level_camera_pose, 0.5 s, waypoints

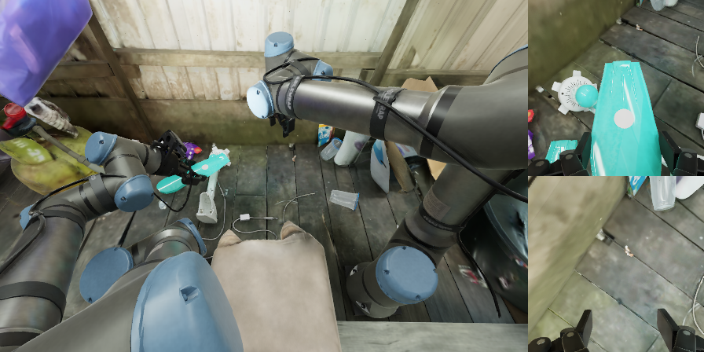R 64 563 625, 9 99 7, 59 0 -81, 72. L -216 610 465, 50 77 39, 61 1 -79, 75. Camera 765, 1 81 59, 100 -1 0
R516641406509599507559500419072 L446652366550577539561501421075

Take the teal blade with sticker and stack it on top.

R518639408509599507559500419072 L421654363547578541563503422060
